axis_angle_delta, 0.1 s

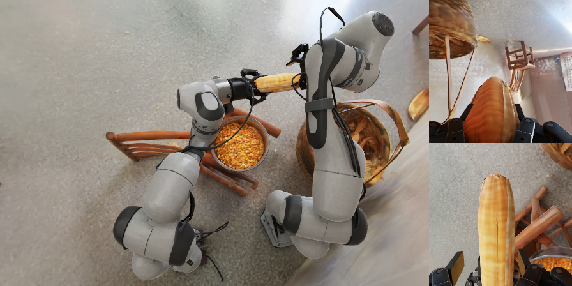R 465 -302 586, 24 27 -93, -97 -2 -25, 71. L 477 -233 526, 9 -96 -26, 99 6 13, 55. Camera 49 72 1412, 27 -6 -96, -22 -98 0

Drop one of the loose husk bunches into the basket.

right position: -0.2 -0.1 -0.3; rotation: -0.74 0.54 -0.39 0.3
left rotation: 0.69 -0.71 -0.15 0.1; gripper: 1.5
